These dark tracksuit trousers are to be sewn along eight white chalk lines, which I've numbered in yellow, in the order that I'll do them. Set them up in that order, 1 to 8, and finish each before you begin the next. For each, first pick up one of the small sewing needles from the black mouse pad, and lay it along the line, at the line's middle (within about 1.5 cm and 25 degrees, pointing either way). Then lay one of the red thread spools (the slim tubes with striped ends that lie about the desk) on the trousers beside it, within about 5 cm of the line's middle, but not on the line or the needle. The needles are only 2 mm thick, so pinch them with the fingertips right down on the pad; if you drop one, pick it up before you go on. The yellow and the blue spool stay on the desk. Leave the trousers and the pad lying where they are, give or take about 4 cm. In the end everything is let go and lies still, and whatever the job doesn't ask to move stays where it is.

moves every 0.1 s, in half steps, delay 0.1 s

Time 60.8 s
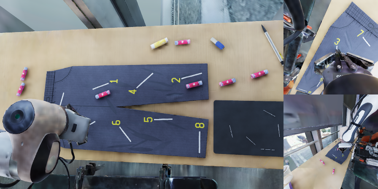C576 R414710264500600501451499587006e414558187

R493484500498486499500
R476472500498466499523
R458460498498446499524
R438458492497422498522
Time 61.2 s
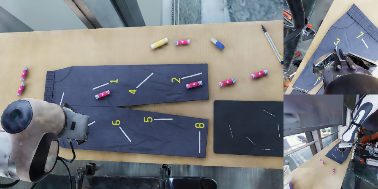C576 R413708265500600502443499582018e414557186

R424458487496408499513
R420466486494398498505
R421472485495394497500
R424480487495392497500
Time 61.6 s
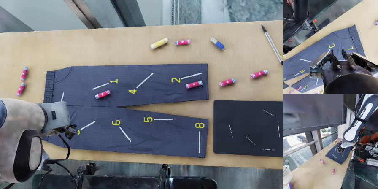C576 R399703264499600502409498541036e415555184

R427484489495390497500
R429488490495390497500
R431490494495390497500
R431494494496390495500
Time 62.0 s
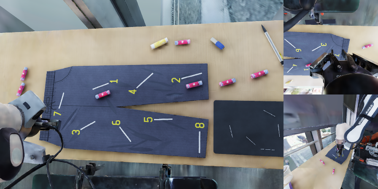C576 R388701263498600502400499493036e414555183

R431496494496390495500
R431502494496392495500
R432508497497392493500
R432514500497390493500
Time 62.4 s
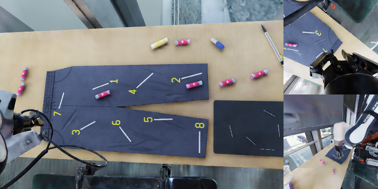C576 R375699262497600502420499441036e414555184

R431520501497390493500
R430524503497390493500
R431528506497390493500
R432530507498394492500
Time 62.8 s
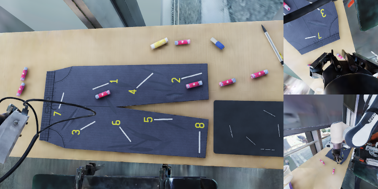C576 R363699261497600501464500407036e413557186

R435534506498398492500
R442536507498410492500
R452538506497422493500
R468540507497442493500
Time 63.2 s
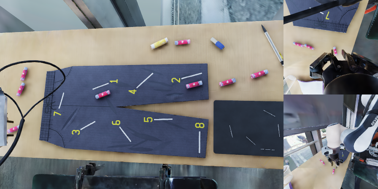C576 R352701261497600501514502401036e411562189

R480542508497458493500
R493534507497474493500
R500528507497486493500
R505520506497492493500
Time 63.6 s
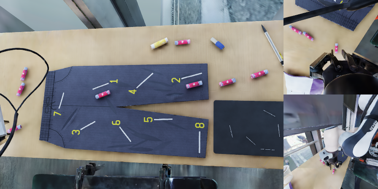C576 R347704261497600501535502406036e410565192

R508516503497496493500
R508514503497498493500
R509514501499498494500
R506512502
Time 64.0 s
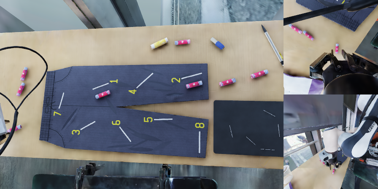C576 R348705262499600500537501407036e410566193

R504510501
R501506498
hold
hold
